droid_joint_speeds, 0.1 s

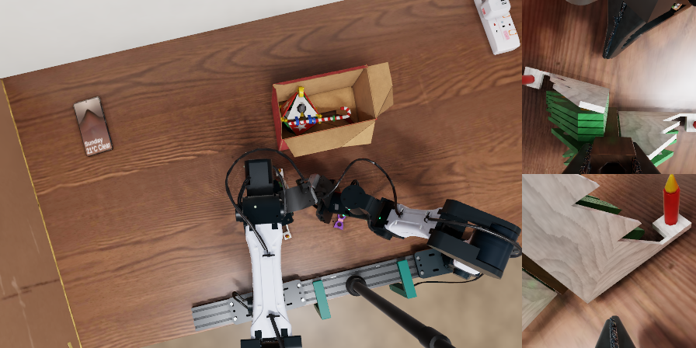R joints 51 111 32 50 -12 12, 250 97 38, 39 77 -50, 77 -57 -28, 0. L joints -11 81 60 -64 18 72, 241 162 132, 4 -31 -95, -99 -13 0, 18. Camera 209 220 1043, 12 -3 -99, -23 -97 0

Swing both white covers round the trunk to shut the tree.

[0.10, -0.06, -0.05, -0.05, 0.12, -0.13, 1.00, -0.08, -0.24, -0.21, 0.25, -0.13, -0.81, 1.00]
